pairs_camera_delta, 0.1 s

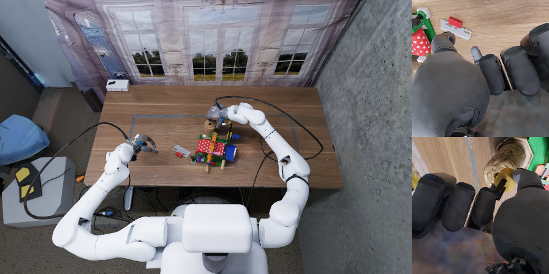R 52 -76 1373, 18 32 93, 62 70 -36, 28, tips -65 -142 233, -62 -178 233, -26 -135 139, -12 -143 129, 5 -151 122. L -265 67 1278, 40 60 70, -44 -54 72, 31, tips -69 148 218, -69 189 219, -32 147 125, -13 153 117, 9 153 118. Camera 1335, 1 -48 -88

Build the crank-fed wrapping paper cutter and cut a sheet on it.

R: position x=+56 y=-32 z=+39 rotation rx=+0.1 ry=+1.5 rz=+2.7 grip=-28 index index_x=+0 index_y=+0 index_z=+0 ring ring_x=+0 ring_y=+0 ring_z=+0 | L: position x=+0 y=+0 z=+0 grip=-1 index index_x=+0 index_y=+0 index_z=+0 middle middle_x=+0 middle_y=+0 middle_z=+0
